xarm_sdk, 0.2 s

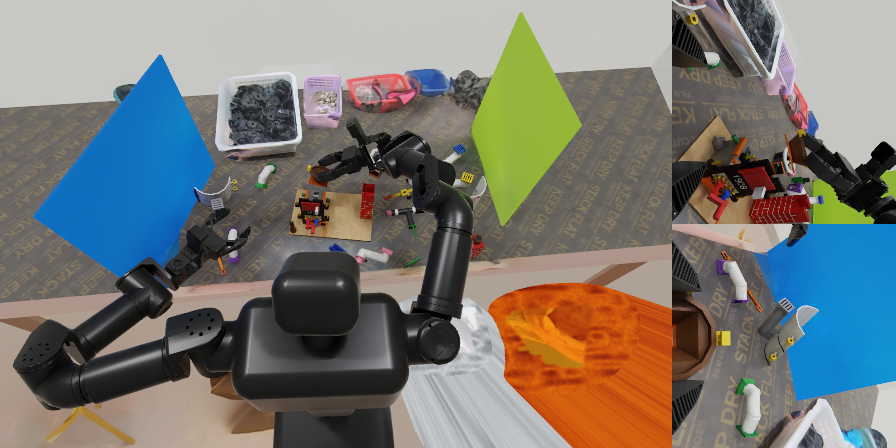R 582 12 204, -3 91 -41, 94 -12 -33, 70. L 409 249 204, 78 -58 -23, -62 -75 -24, 77. Camera -167 -34 1178, 49 0 -87, -3 -100 -1
right.set_servo_cartesian([581.5, 11.9, 204.4, -141.4, -58.3, 48.5])
right.set_gripper_position(629)
left.set_servo_cartesian([408.8, 249.5, 203.8, -134.0, -70.5, -84.2])
left.set_gripper_position(692)

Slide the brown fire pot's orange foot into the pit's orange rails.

right.set_servo_cartesian([602.0, 17.6, 182.4, -152.2, -58.1, 58.1])
right.set_gripper_position(259)
left.set_gripper_position(693)
